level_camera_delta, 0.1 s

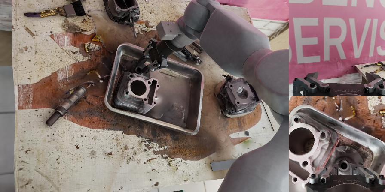R 292 810 446, -24 97 -9, -30 1 95, 24. L -349 594 226, 15 25 96, 99 -1 -16, 101. Camera 847, 33 86 38, 93 -36 0

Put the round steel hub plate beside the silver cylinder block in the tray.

R500500500500501500511
